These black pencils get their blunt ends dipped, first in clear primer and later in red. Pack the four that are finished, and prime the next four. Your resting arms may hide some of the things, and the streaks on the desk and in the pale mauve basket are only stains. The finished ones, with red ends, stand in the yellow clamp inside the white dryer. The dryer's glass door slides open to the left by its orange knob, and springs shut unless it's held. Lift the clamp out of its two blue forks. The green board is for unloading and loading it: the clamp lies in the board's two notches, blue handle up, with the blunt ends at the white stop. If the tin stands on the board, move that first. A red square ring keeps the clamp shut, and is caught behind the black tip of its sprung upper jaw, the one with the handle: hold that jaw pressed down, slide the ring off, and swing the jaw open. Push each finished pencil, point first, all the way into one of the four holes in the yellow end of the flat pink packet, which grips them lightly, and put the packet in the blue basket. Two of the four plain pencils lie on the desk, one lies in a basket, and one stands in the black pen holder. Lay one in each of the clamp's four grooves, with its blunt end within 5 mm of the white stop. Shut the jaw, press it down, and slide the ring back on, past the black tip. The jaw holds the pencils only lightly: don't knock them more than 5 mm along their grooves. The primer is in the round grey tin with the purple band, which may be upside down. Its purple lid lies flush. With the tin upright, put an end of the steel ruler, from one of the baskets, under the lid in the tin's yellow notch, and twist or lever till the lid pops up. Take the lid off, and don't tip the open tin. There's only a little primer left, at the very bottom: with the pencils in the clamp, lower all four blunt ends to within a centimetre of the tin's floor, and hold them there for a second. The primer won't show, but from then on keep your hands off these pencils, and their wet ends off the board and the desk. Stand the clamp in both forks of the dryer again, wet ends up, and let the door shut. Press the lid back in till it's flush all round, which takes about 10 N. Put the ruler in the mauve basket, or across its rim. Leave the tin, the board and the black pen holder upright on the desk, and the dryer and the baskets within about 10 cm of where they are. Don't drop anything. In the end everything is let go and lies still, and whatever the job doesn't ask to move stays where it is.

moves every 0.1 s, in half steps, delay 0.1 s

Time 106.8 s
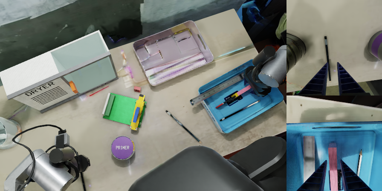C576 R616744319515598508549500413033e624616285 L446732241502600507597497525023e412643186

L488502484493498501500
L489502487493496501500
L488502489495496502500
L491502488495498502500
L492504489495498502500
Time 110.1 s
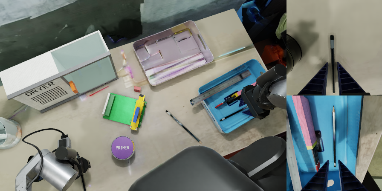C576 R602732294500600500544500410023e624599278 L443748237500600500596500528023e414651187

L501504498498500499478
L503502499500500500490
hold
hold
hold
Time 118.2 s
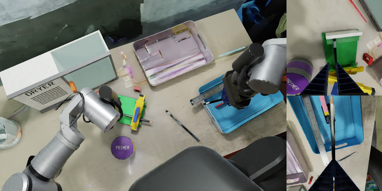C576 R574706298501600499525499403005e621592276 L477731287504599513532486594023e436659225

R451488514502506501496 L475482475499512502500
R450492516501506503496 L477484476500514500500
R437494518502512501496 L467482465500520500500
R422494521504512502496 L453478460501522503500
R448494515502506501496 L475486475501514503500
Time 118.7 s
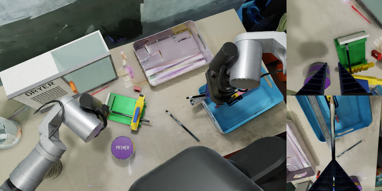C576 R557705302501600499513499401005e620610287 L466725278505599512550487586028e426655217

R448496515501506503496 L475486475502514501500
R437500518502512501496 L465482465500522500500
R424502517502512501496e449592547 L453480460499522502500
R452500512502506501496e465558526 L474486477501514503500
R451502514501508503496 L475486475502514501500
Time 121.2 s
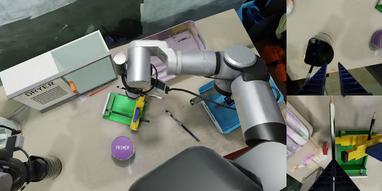C576 R495731310500600500474500404005e565654304 L420705236507599508598492518028e411624170

R470520458 L452480460501520503500
R477514462 L455482461501520503500
R484510466 L460482464500520500500
R490508469 L465484469500514500500
R494508474 L472488476499510502500
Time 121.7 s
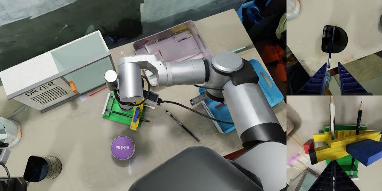C576 R490735301499600500474500403005e560657301 L409700227507599507600493499028e413616163

R496504482 L481492485499508502500
R495504484 L491496495
R495504484
R496504482
R496502486
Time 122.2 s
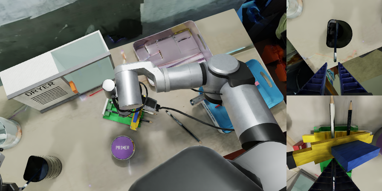C576 R489736297500600500474500403005e558659300 L407699225507600506600494496028e414613161

R497502489
R497502489
R497502489
R497502489500502500496
R498502492
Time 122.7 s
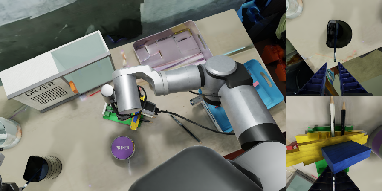C576 R488737294499600500473500404005e557659299 L407699225507600506600494496028e414613161

R500500496
hold
hold
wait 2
R496506503 L506512501502500496500
R493514505 L513524505502502492500
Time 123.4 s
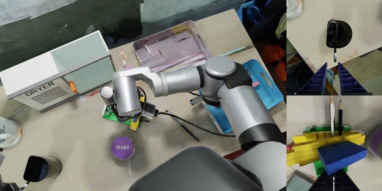C576 R487737293500600500473500404005e557660299 L407699225507600507600493496028e414614161

R489512503 L512536502501502494500
R487508502 L508542502
R490502501501500498514 L507544499
R494498503501500498508 L508544502
R496498503500500500505 L504528500499500497473
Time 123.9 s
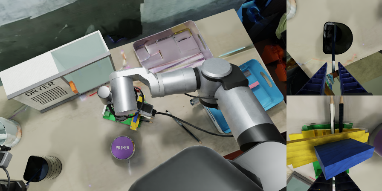C576 R486739294501600500473500404014e554660298 L409709226510599508599491494028e413618162

L504510497499500497473
L501502498500500500485
hold
hold
hold
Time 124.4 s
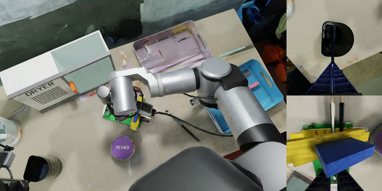C576 R486739294501600500473500404013e554660298 L409710226511599508599490495004e413620163

R489470503
R482442508
R478442511
R486450525502504501509
R490446538502510501509
R489440549502512501506
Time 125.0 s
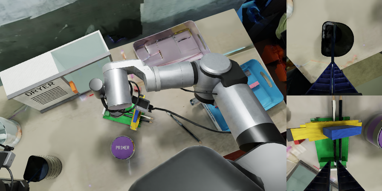C576 R482728297500600500471500404018e552655300 L409710226511599508599490495004e413619163

R491458534500508500500
R520466525500514500500
R547464522500522500500
R557460525500524500500e556466526
R562478504500518500500e561470522
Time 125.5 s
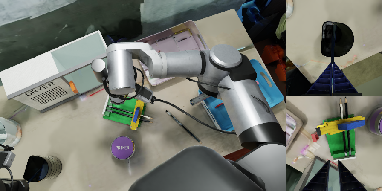C576 R487717305500600499457499410021e556650304 L409711226511599508599490495004e413619163

R569494495503514499500
R572508481500514500500
R551506487500510500500
R547510485500508500500
R557514479500510500500e555492500
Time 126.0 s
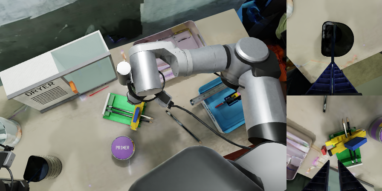C576 R502716303500600500446500416021e571647307 L409711226511599508599490495004e413619163

R569518474500510500500e564492499
R548514479501506498500
R547518478501506498500
R556522474500508500500
R569528467498508499500
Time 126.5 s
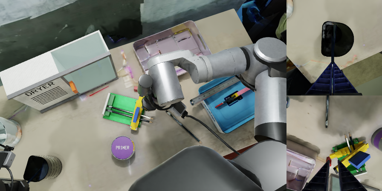C576 R515719298500600501439500421021e583646306 L409711226511599508599490495004e413619163

R546520475
R544522474498504499500
R552526472500506500500e550524475
R562532466499506497500e557530467
R543522471
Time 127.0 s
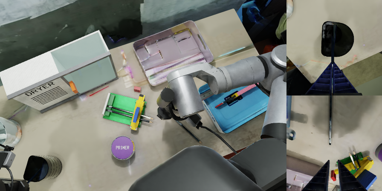C576 R530726290500600500435500424021e597649301 L409711226511599508599490495004e413619163

R535518478500504500500
R531516481
R532516479498504499500e533526470
R525514484e528532470
R519512486
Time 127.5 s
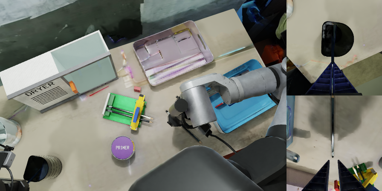C576 R537730286500600500433500426021e604652296 L409711226511599508599490495004e413619163

R515508490
R513506493
R511506492500502500500e515524476
R513506493e515530472
R509506491
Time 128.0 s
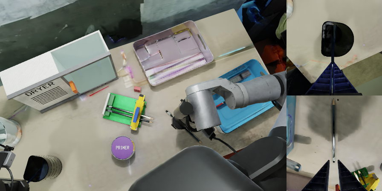C576 R541732284500600500432500426021e608655292 L409711226511599508599490495004e413619163

R510506494
R507504495
R504502497e505514487
Re501516489
hold
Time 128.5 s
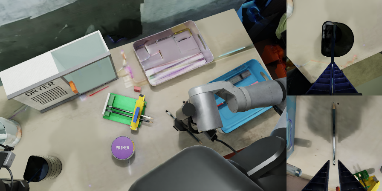C576 R542732283500600499432500427021e610658289 L409711226511599508599490495004e413619163

hold
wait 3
R501524498500502500500
R501544498
R504550493
R503528495e502532471
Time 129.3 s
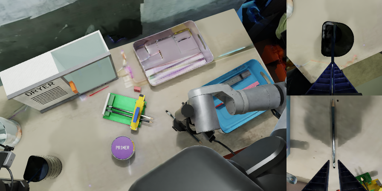C576 R542739283500600500431500427021e610662286 L409711226511599508599490495004e413619163

R503522495e504534468
R501524498500504500500
R503526499
R502520496
R502516496
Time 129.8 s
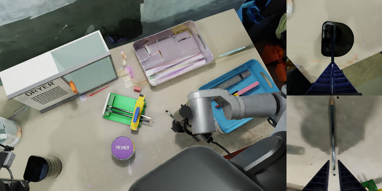C576 R542744283500600500431500428021e611667281 L409711226511599508599490495004e413619163

R501516498e501518478
R501516498e502522476
R503512499
R502510501
R500510500
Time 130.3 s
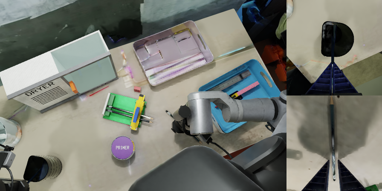C576 R542747283500600500431500428021e611670278 L409711226511599508599490495004e413619163

R501508498500500500479
R501504498500500500479
R499502497500500500491
hold
hold
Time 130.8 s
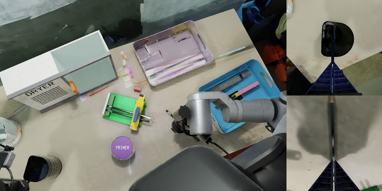C576 R542748283500600501431500428005e611670278 L409711226511599508599490495004e413619162

hold
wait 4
R499464497 L498476495
R498428499 L499454490
R477404526502496501496 L494428494
R461400542502494501496 L495416497
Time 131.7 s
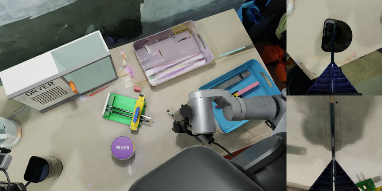C576 R542739282501600499431500428005e609668281 L410705224511599507599489495004e414615161

R445402559503492504496 L492408498
R440406558503490504496 L493406496
R437410564504490502496 L493404496
R436412563502490501496e434434571 L491404495
R430418564502488501496e434422566 L503416511506506497497
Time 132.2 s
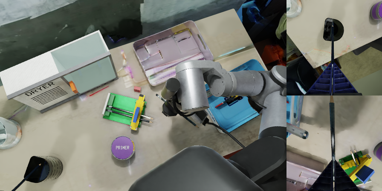C576 R529715295500600499437499422005e595662295 L409683221512599507599489495004e418604158

R431422571504486500496 L518428526512510491497
R436444558502486501496 L526456535516512488497
R444460547500488500496 L525480537517514489497
R450470541498486499496e455444523 L526490535516514488497
R464478528500490500496e475442520 L517494523509508491497
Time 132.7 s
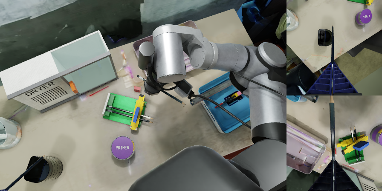C576 R513701309500600500448500414005e579649305 L415671227522596515597481484004e419602158

R465500533503490499496 L519498524511508492497
R451518535500482500496 L526500532517512489497
R442522539500480500496 L530504533517514486497
R466512525500490500496e471468507 L517502519508508493497
R481532510500492500496e490476506 L518506521510508494497
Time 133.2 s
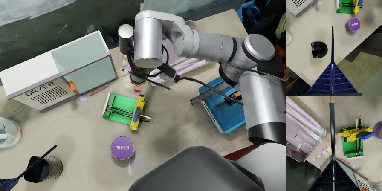C576 R502702317499600500461500408005e570643308 L421672234532592523593475472004e418604158

R488556509501490498496 L526508528515510490497
R486572501499488497496 L532514529516512488497
R491550500499492497496 L519508520511508492497
R497550494500494500496 L521512521511510492497
R497562489502494501496 L525516530515512490497
